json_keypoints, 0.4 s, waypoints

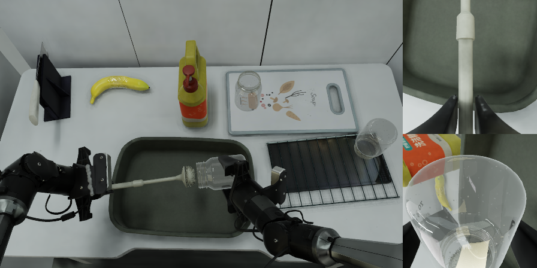R 267 -10 137, 71 48 -51, -55 -8 -83, 76. L 234 260 133, 20 -35 -92, -98 -15 -15, 15. Camera -5 0 869, 46 6 -89, 3 -100 -5
{"right": {"points": [181.6, -68.4, 198.5, 293.0, -6.7, 176.7, 240.2, -14.1, 97.0]}, "left": {"points": [210.0, 302.2, 242.9, 216.9, 257.6, 130.4, 250.7, 262.9, 135.6]}}

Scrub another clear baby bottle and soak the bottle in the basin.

{"right": {"points": [181.6, -68.4, 198.5, 287.1, -7.5, 167.8, 246.0, -13.3, 105.8]}, "left": {"points": [214.5, 290.9, 249.0, 228.2, 250.8, 136.2, 247.7, 253.6, 139.4]}}
